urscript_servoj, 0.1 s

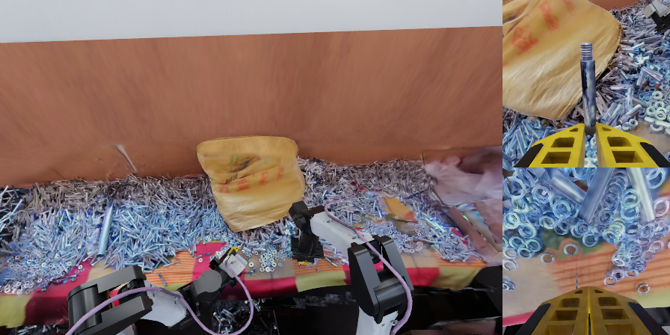R joints 22 111 75 -60 -1 24, 296 -188 347, -11 -2 -99, -4 -100 3, 0. L joints -57 97 21 63 -31 16, 279 40 423, 89 -42 -19, -46 -80 -38, 7. Camera -63 -19 1189, 69 3 -73, 6 -100 1
servoj([0.3816, 1.9340, 1.3049, -1.0547, -0.0170, 0.4276]) # right
rq_move(255) # right
servoj([-0.9919, 1.6875, 0.3636, 1.0986, -0.5372, 0.2849]) # left
rq_move(235) # left

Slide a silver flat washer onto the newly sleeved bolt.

servoj([0.3875, 1.9496, 1.2852, -1.0204, -0.0188, 0.4343]) # right
rq_move(255) # left
